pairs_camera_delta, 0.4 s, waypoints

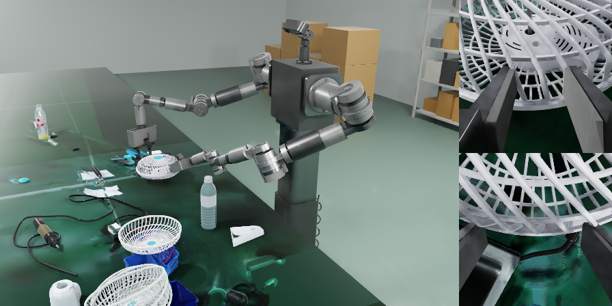R -432 22 2291, 6 95 30, -68 26 -69, 54. L -267 73 2154, -64 23 73, 69 -25 68, 26. Camera 901, 0 -94 -34

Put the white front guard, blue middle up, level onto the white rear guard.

R: position x=-8 y=-10 z=+2 rotation rx=+0.2 ry=-0.3 rz=+0.7 grip=+26 | L: position x=+11 y=-7 z=-17 rotation rx=-0.4 ry=+0.2 rz=-0.4 grip=+42
